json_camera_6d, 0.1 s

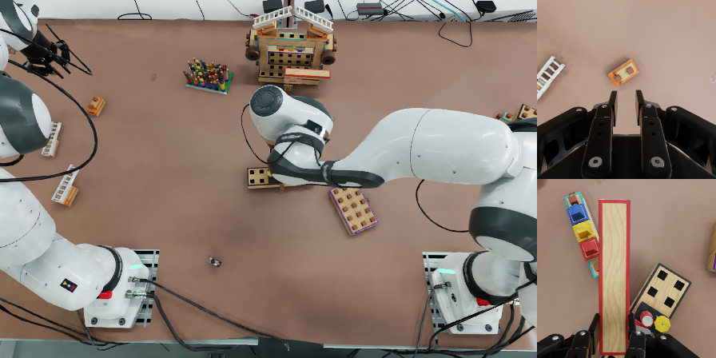R 51 -88 991, 17 19 97, 57 78 -25, 31. L -638 -332 1000, 0 25 97, 77 -62 16, 23. Camera 1044, -1 -33 -95
{"right": {"position": [0.051, -0.088, 0.991], "rotation": [0.804, -0.594, -0.023, 0.571, 0.783, -0.249], "gripper": 0.031}, "left": {"position": [-0.638, -0.332, 1.000], "rotation": [-0.635, -0.747, 0.195, 0.772, -0.615, 0.158], "gripper": 0.023}}

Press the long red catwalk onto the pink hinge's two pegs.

{"right": {"position": [0.047, -0.089, 0.993], "rotation": [0.797, -0.604, 0.000, 0.586, 0.774, -0.242], "gripper": 0.000}, "left": {"position": [-0.638, -0.332, 1.000], "rotation": [-0.635, -0.747, 0.195, 0.772, -0.616, 0.158], "gripper": 0.023}}
